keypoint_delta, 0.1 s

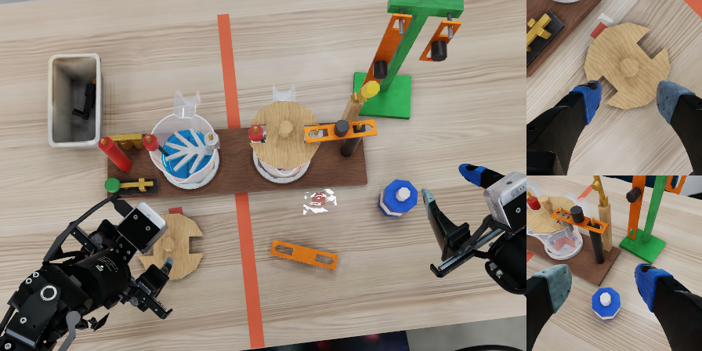R 215 624 147, -48 41 77, 85 -1 53, 48. L -151 745 83, 34 86 38, 75 0 -66, 43. Camera 817, 0 97 25, 100 0 0

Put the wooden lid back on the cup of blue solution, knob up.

R501499501497500498505500502 L500500500497500504504500498
